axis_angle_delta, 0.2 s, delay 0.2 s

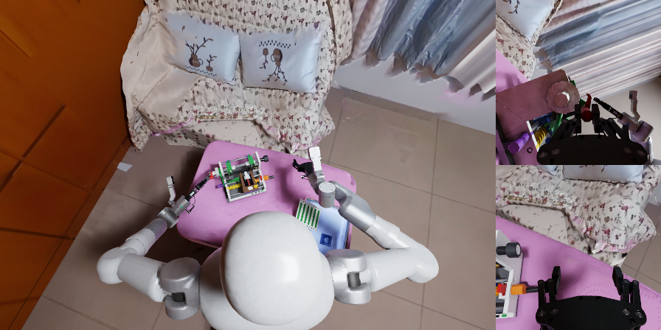R 467 -236 228, 82 10 -57, 13 -99 2, 69. L 436 216 161, 64 -75 17, -34 -7 94, 14. Camera 46 33 1262, 37 -1 -93, -7 -100 -2

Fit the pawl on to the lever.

right rotation: 0.77 -0.39 0.50 0.1; gripper: 6.9
left position: 0.4 -1.0 0.0; rotation: -0.26 0.04 -0.97 1.4; gripper: 0.0
